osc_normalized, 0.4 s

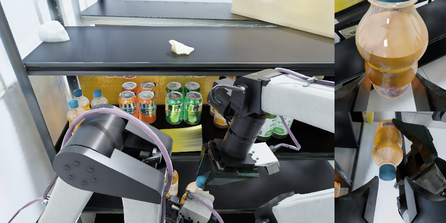R 115 -92 413, -6 21 -98, -99 -13 3, 42. L 110 -61 286, 92 -35 -19, -38 -91 -18, 61. Camera -243 1 862, 81 -1 -59, -1 -100 0

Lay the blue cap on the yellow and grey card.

[-0.004, 0.009, -0.055, 0.000, 0.004, 0.000, 0.03, 0.000, 0.000, 0.000, 0.000, 0.000, 0.000, 0.53]
